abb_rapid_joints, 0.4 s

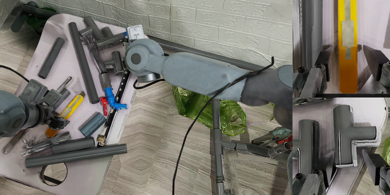R joints 6 74 -59 73 121 -26 58, 630 12 277, 46 6 -88, 13 -99 0, 46. L joints 125 45 -46 -104 -102 15 1, 457 259 274, 26 -23 -94, -65 -76 0, 45. Camera 105 31 1196, 39 -4 -92, -11 -99 0
T_ROB_R: MoveAbsJ [5.5,74.3,-59.1,73.1,120.8,-26.3,58.2], vmax, fine, tool0;
T_ROB_R: g_MoveTo 45.5;
T_ROB_L: MoveAbsJ [124.7,44.6,-46.1,-103.6,-101.6,15.0,0.9], vmax, fine, tool0;
T_ROB_L: g_MoveTo 44.9;

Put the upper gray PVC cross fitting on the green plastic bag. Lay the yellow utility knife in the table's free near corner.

T_ROB_R: MoveAbsJ [5.5,74.3,-59.1,73.2,120.8,-26.3,58.2], vmax, fine, tool0;
T_ROB_R: g_MoveTo 0.2;
T_ROB_L: MoveAbsJ [124.8,44.8,-46.3,-103.8,-102.4,15.5,-0.3], vmax, fine, tool0;
T_ROB_L: g_MoveTo 0.0;
